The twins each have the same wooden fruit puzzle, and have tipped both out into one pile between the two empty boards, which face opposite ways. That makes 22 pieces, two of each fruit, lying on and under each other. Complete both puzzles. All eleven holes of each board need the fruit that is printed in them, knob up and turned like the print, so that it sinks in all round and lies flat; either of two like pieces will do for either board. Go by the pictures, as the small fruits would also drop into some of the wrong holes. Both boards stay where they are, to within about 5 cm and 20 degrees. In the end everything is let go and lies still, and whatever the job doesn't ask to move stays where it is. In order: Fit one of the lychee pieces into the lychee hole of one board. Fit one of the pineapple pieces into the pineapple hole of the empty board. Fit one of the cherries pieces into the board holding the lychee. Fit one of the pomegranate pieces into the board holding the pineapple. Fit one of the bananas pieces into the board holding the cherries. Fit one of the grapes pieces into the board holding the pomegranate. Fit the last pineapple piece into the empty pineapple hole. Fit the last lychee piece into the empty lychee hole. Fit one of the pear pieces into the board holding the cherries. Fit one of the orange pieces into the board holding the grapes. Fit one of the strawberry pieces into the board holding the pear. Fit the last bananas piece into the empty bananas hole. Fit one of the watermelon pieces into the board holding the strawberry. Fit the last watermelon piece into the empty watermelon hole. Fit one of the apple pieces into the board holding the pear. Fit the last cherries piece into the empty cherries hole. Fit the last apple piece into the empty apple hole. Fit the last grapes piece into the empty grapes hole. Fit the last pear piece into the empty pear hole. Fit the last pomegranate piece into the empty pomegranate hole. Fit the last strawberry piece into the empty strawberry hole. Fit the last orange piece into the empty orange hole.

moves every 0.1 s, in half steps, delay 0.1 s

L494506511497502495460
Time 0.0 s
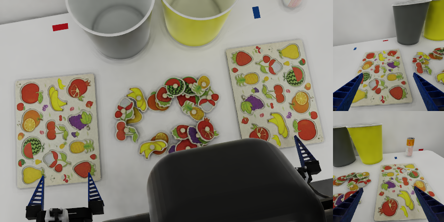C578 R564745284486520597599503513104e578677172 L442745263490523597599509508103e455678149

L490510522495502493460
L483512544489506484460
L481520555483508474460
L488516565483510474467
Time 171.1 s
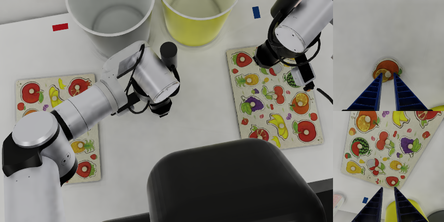C578 R563753334500600500416500446024e609676282 L494777314500600500457500590024e446687270

L500500500500500498476
L500500500500500498476
L500498500500500500489
L500498500500500500490
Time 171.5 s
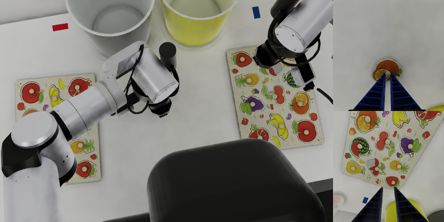C578 R563753334500600500416500446024e609676282 L494777314500600500457500590011e446687270

L502498500500500500490
L502500500500500500490
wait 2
L500486500
L498474500
L480466498500508498490
L460466494500518498490
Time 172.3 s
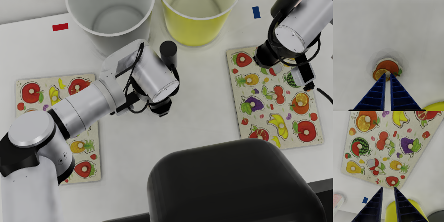C578 R563753334500600500416500446024e609676282 L493774314500600500458500591011e444685270

L442474493500522500490
L441482489500524500490
L435488488500526500490
L435492488500526500490
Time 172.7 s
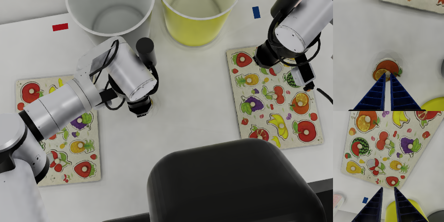C578 R563753334500600500416500446024e609676282 L482769312500600500474500597011e433682268

L435494488500524500490
L437494488500526500490
L437496488500526500490e457496471
L435498488500524500490e459498470
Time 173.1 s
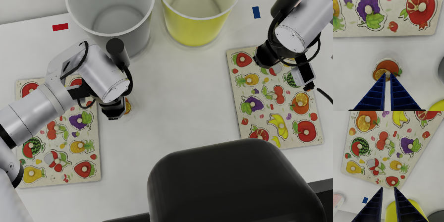C578 R563753334500600500416500446024e609676282 L468767310500600500493500600011e422679263

L436498486500524500490
L435498488500524500490
L435500490500524500490
L435500490500524500490
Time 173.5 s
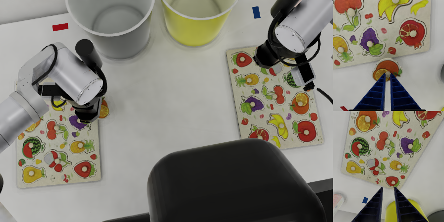C578 R563753334500600500416500446024e609676282 L454767308500600501512499599011e414677258

L435500490500524500490
L435502488500524500490
L433504489500524500490
L431504489500524500490
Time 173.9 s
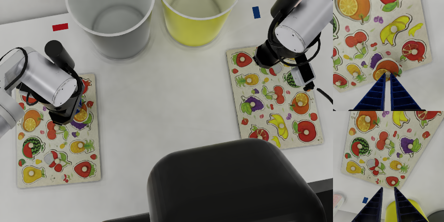C578 R563753334500600500416500446024e609676282 L441767306500600501531499595011e408674253

L431506489500522500490
L431506489500522500490e483500474
L437508490500524500490e486502477
L439508488500524500490
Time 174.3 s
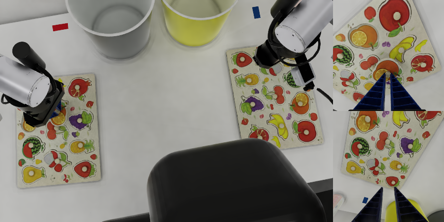C578 R563753334500600500416500446024e609676282 L427768304501600501549499587011e404672248

L449508490500522500490
L454508493500522502490
L466510496500524500490
L469510494500524500490
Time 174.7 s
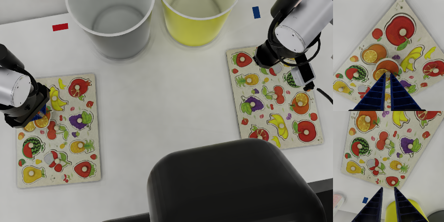C578 R563753334500600500416500446024e609676282 L417769302501600501564499577011e402672246

L473510493500524500490
L479508494500524502490
L483508495500524502490
L484508497500524500490
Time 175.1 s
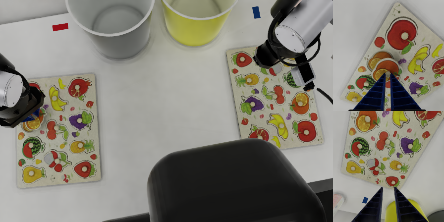C578 R563753334500600500416500446024e609676282 L413771301500600501578499563011e402672245

L488508498500524500490
L491510496500524500490
L494510497500524500490
L493510497500522500490
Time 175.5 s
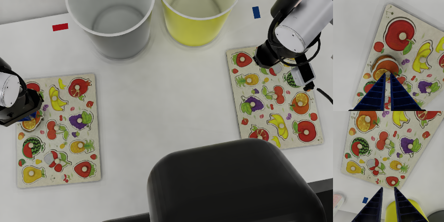C578 R563753334500600500416500446024e609676282 L410772301501600501588499548011e402672245

L496512497500512500490
L496512497
L498508498
L498504498
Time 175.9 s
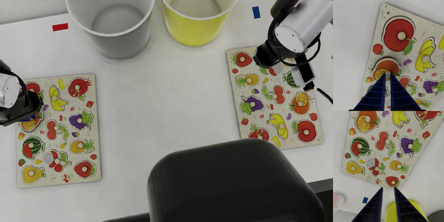C578 R563753334500600500416500446024e609676282 L410774301501600502591499541011e403673245

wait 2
L501504496
L501506494498502498490
L501506496
L498506500
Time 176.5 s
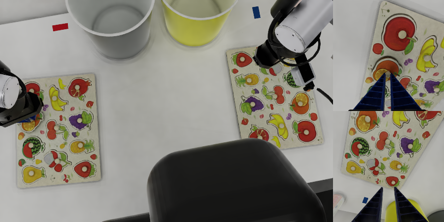C578 R563753334500600500416500446024e609676282 L410775300501600501591498540011e403673245

L500508500
L502510500
L500508498
L498504498
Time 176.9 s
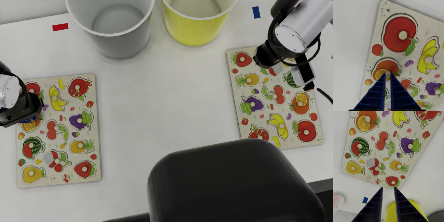C578 R563753334500600500416500446024e609676282 L410776300502600501591498541011e403674246

hold
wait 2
L500500500500500500515
L500500500500500500515
L500500500500500500512
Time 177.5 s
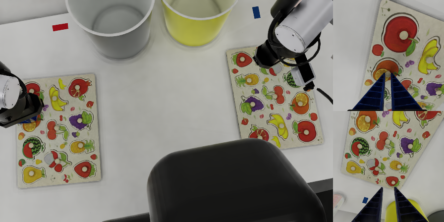C578 R563753334500600500416500446024e609676282 L410776300502600501591498540018e403674245

hold
hold
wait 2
L500488500
L500478500
